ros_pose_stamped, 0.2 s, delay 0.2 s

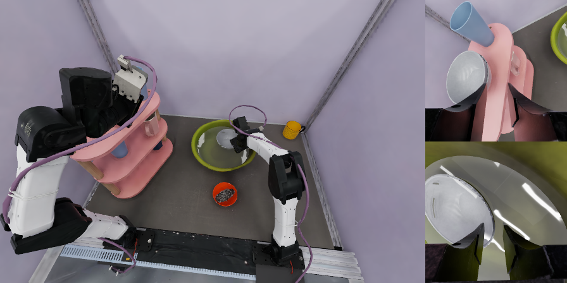R 484 -124 69, 52 -7 -85, -74 -53 -41, 28. L 286 246 484, 93 4 -36, -15 -86 -48, 29. Camera -87 -35 827, 62 4 -79, 9 -100 2
right_pose: {position: {x: 0.4843, y: -0.1242, z: 0.0693}, orientation: {x: -0.837, y: 0.474, z: -0.253, w: 0.099}}
right_gripper: {position: 0.0278}
left_pose: {position: {x: 0.2861, y: 0.2463, z: 0.4837}, orientation: {x: -0.799, y: 0.206, z: -0.541, w: 0.164}}
left_gripper: {position: 0.0292}

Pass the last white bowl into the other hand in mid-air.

right_pose: {position: {x: 0.4852, y: -0.1244, z: 0.0668}, orientation: {x: -0.839, y: 0.472, z: -0.253, w: 0.098}}
right_gripper: {position: 0.0279}
left_pose: {position: {x: 0.2856, y: 0.2457, z: 0.4805}, orientation: {x: -0.801, y: 0.208, z: -0.537, w: 0.165}}
left_gripper: {position: 0.0304}
